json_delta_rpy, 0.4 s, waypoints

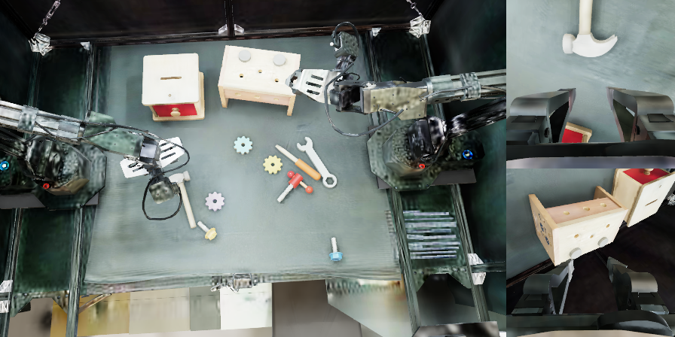R 122 -154 236, 58 46 -67, -2 83 55, 43. L -1 190 80, 13 -5 -99, -33 94 -9, 34. Camera -308 -23 995, 29 -2 -96, -6 -100 0

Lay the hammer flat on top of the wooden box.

{"right": {"position": {"x": 0.9, "y": 1.1, "z": -13.3}, "rotation": {"roll": -2.0, "pitch": 0.0, "yaw": -0.1}}, "left": {"position": {"x": -13.5, "y": -3.4, "z": -2.2}, "rotation": {"roll": 3.5, "pitch": 3.7, "yaw": -4.3}, "grip": 0.56}}
